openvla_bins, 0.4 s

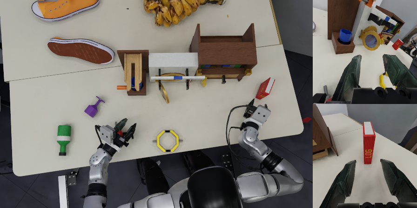R 403 -1 1063, 43 -75 50, 89 44 -9, 46. L -95 67 982, 58 -76 31, 77 39 -50, 41. Camera 1106, 0 -20 -98

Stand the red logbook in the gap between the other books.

134 118 136 128 128 124 145 128 128 128 128 128 128 129
